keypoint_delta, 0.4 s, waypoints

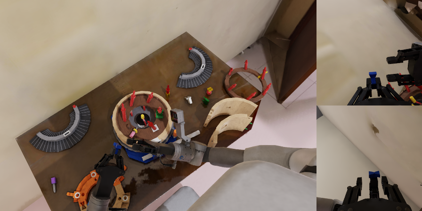R -75 652 227, -83 -55 -6, -48 66 57, 39. L -125 645 203, 31 -49 81, 82 57 3, 10. Camera 901, 0 88 48, 100 0 0

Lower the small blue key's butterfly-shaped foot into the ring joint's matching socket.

R512487494463543532494541537 L423495473559592484589591496
